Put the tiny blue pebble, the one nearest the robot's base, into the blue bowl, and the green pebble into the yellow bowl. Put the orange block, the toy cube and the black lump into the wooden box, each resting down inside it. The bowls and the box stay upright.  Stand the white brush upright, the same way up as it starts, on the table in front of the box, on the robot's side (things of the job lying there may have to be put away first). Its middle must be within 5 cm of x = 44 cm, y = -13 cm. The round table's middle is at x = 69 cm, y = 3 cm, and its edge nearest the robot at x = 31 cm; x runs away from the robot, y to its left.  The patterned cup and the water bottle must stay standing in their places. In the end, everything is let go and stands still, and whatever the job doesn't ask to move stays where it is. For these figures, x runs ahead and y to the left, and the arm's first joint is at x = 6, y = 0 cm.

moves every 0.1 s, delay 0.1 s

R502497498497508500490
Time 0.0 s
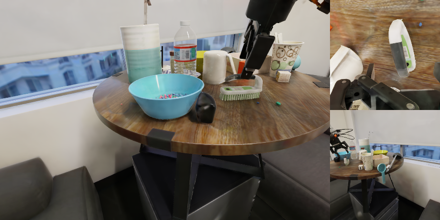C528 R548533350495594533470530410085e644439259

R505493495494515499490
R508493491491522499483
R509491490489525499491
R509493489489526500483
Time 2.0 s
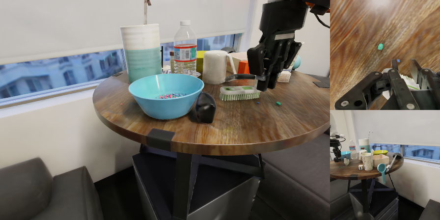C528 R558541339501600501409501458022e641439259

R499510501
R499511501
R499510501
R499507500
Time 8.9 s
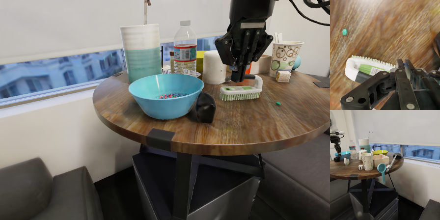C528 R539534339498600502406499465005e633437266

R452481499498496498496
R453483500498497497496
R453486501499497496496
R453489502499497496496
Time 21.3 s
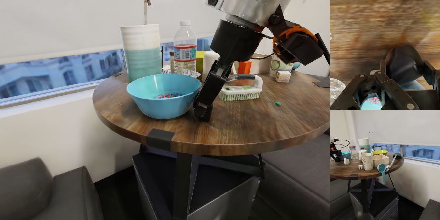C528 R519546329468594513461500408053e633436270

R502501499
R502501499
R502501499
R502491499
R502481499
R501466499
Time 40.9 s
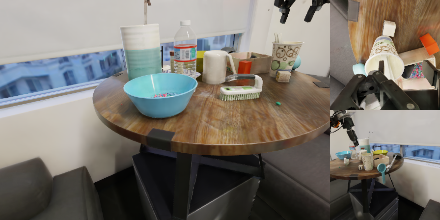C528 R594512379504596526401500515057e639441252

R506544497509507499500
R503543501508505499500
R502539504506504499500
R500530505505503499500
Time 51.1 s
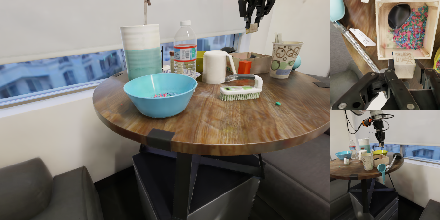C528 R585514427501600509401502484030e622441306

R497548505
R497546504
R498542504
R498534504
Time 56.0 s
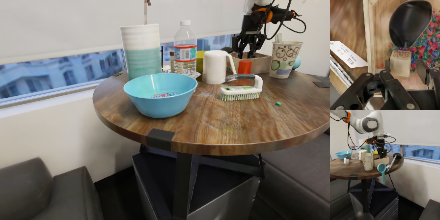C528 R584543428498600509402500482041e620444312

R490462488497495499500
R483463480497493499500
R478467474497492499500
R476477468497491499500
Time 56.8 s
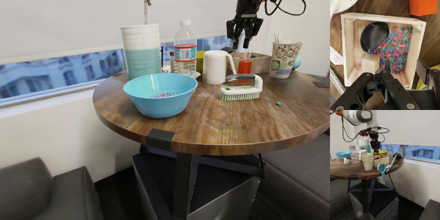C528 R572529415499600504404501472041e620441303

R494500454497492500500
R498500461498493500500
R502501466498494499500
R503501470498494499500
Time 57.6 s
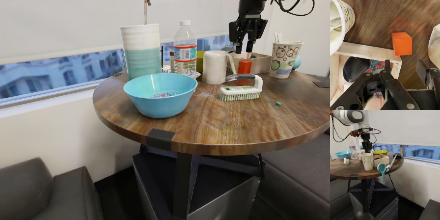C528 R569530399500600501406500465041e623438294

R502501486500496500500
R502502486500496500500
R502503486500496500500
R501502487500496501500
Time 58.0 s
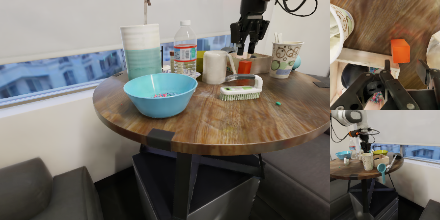C528 R570531396501600500407501463041e623437291

R501501491500496501500
R500500494501497501500
R500499496501497501500
R500499497501497501500
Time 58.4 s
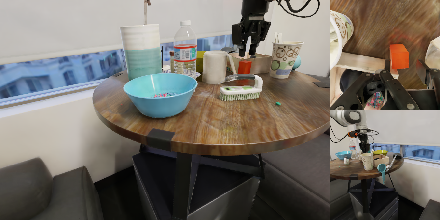C528 R570532394501600499407500463041e624437290

R500499497501497501500
R500499498
hold
hold
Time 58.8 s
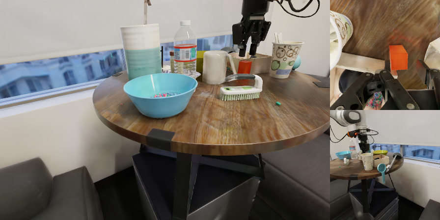C528 R570532393500600499408500461041e624437290

hold
hold
R501501502
hold
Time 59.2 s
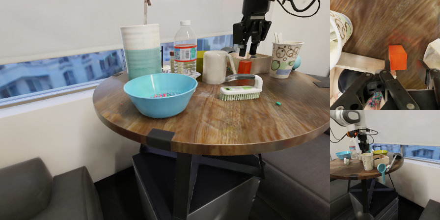C528 R570531393500600500408500460041e624437289

hold
hold
hold
R501506501500499500506
R503511503500498500506
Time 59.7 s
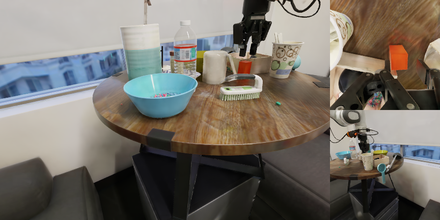C528 R570532393500600500408500460041e624437289

R503516503500498500506
R502518503
R501518503
R500515503
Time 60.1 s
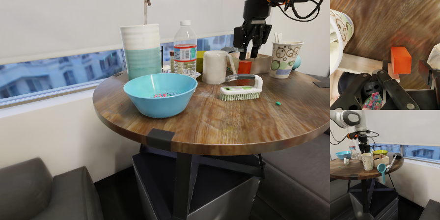C528 R571535393500600501409500459047e624437289

R500513503
R500512503
R500512503
R499511503
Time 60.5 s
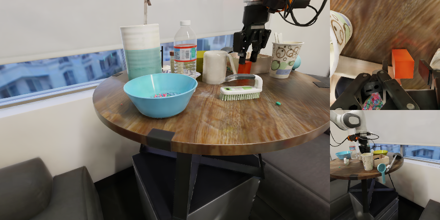C528 R571538393500600501409500458047e624437290

R499509503
R499507503
R499505503
R499504503
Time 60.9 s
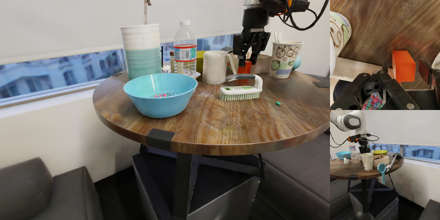C528 R571540393499600501409500458047e624437291

R499504503499500499460
R499504503499500499460
R499503503499500499460
R499502503500500499466
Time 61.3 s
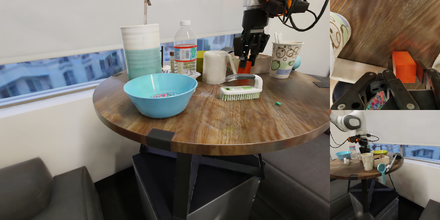C528 R571541393500600500409500458032e624437291

R499501503500500499472
R500501503500500499472
R500501503500500499472
hold
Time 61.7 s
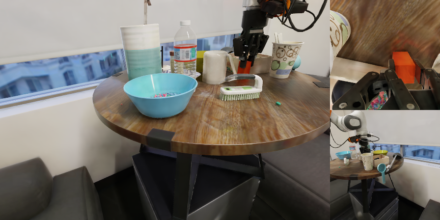C528 R571541394500600500409500458029e623437291

hold
hold
R502501499
R502501499
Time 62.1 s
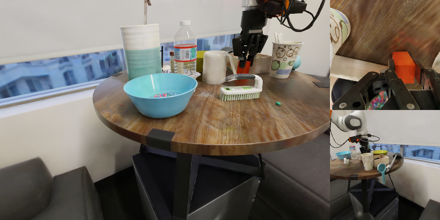C528 R571541394500600500409500458029e623438292

R501501499
R501501499
R501501499
R501501499
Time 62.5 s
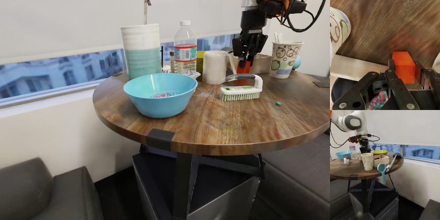C528 R571541394500600501409500458029e623438292

R501501499
R501501499
R501501498
R501491495
R500482492
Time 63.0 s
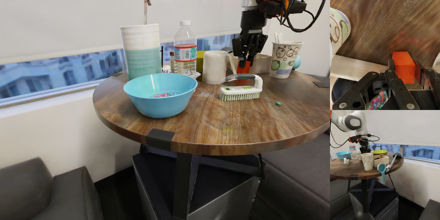C528 R571541394500600501409500458029e623437292

R500468491
R499453492
R499442495501501501490
R499437496501502501490
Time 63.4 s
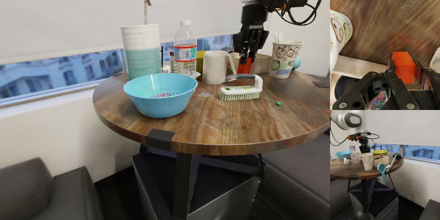C528 R571536393501600499409501459029e624437291

R501441505501504501490
R502447515501506501490
R503461528501508501490
R504473538501508501490
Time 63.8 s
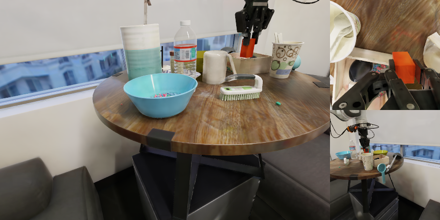C528 R572521396501600500407501463029e624437290

R503486545500508501490
R503495549499509501490
R503500551499509501490
R503502551499509501490
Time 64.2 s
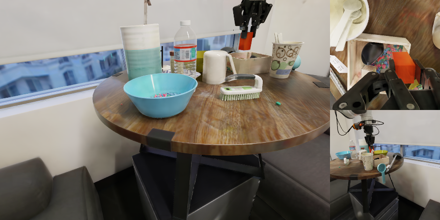C528 R574519408501600500404501472029e622439298

R502504549500508501490
R502505547500508501490
R500513535500506501490
R498517524500504501490
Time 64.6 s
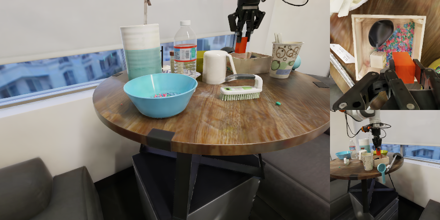C528 R576524421502600499402501481029e619443309

R497514514
R495511510502501502490
R495507508503500503490
R496505506504500503490
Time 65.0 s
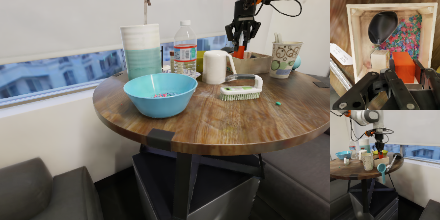C528 R577533425503600497401502484029e617446315

R497504504504500503490
R497502503503500503490
R498500502503500503490
R498500502503500503490
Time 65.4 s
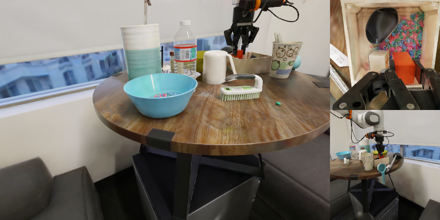C528 R576537425503600497401502484029e617447316

R498500502503500503490
R497501502503500503490
R497499502503500503490
R497498502503500503490
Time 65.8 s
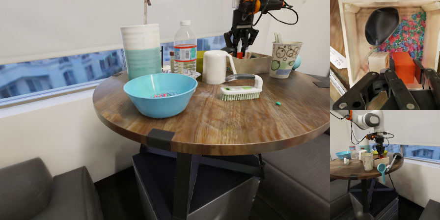C528 R576538425503600497401502484029e617447317

R497498502503500503490
R497498502503500503490
R497498502503499503490
R498498500502499502490
R499498498
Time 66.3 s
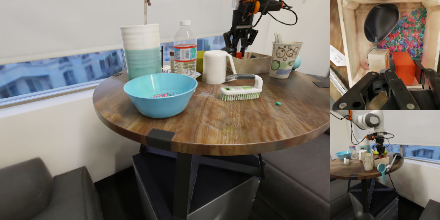C528 R576538427502600499401502484029e617447317

R499498497
R499498497
R499498497
R498498497
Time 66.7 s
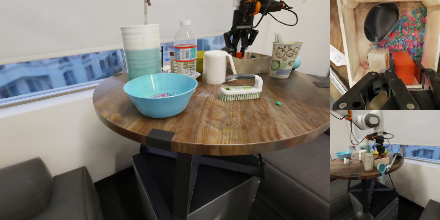C528 R576538427501600500401501484029e617446316

R499498497
R499498498
R499498498
R499498499
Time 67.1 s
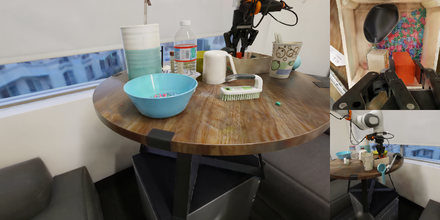C528 R576538426501600500401501483029e617446316

R500498499
hold
hold
hold
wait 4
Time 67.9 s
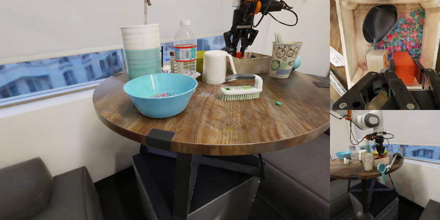C528 R576538426500600500401500483029e617446316

hold
hold
hold
hold
R500499501500501500514
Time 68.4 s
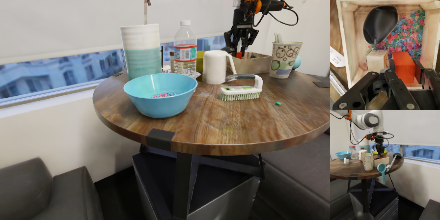C528 R576538426500600500401500483029e617446315

R500500501500500500511
R500500501500500500511
hold
hold
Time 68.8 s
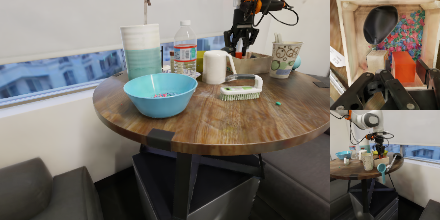C528 R576538426500600500401500483040e617446315

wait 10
R499490501
R499481500500499500500
R496471492500492500500
R493465483500486500500
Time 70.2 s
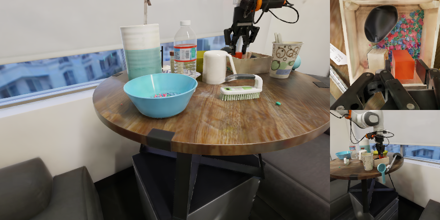C528 R576534426501600499402500481040e618446314

R489467470501481500500
R485471460501479500500
R483479453501478500500
R484486447501477500500
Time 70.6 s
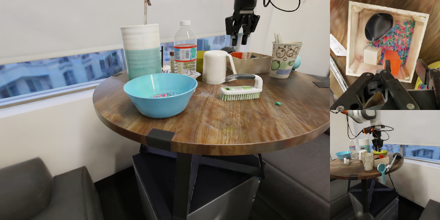C528 R573525420500600499406500465040e619443310

R485492445501477500500
R487495444501477500500
R488497444501477500500
R488499444501477500500
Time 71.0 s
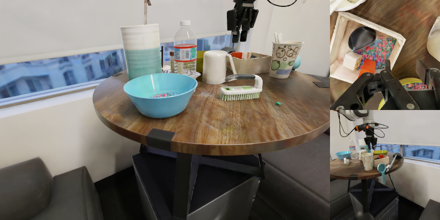C528 R567522407500600499418499443040e620440300

R488500445501478500500
R488502445502478500500
R488503446502478500500
R488504447502477500500
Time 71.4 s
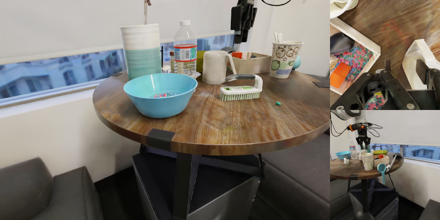C528 R562521392500600498433498426040e623437291

R487505448503477501504
R487506449503477501500
R488507449503478501500
R488509450504478501500
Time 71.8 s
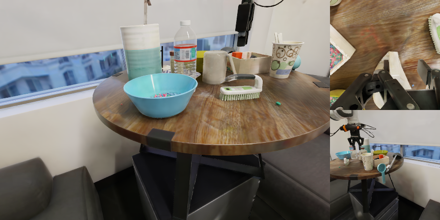C528 R557521375501600496455497411044e626436281

R488511452504478501500
R488512457504479502500
R491511467504484502500
R493511474504487502500
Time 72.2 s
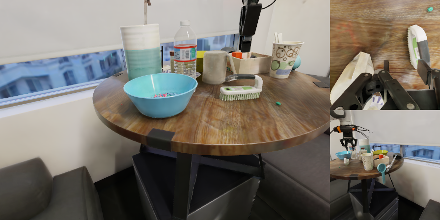C528 R553523363502600496473497404044e629436275

R495511479504489502500
R495511482504490502500
R495511484504491502500
R496509488504494502500
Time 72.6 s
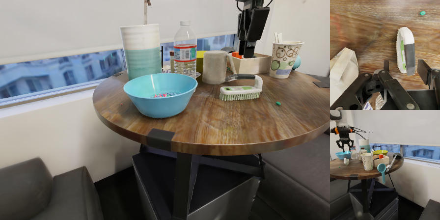C528 R552526356502600496486497401044e631436272

R497509491504495502500
R497509493504496502500
R497510493504495502500
R496511493504495502500
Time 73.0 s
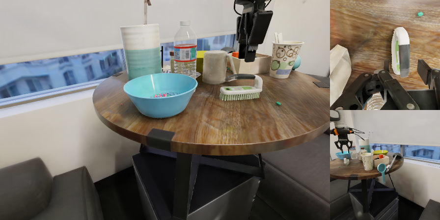C528 R551527354502600497491497400044e631436271

R496511493504495502500
R497509494504497503500
R498507496504498503500
R499505498504499502500
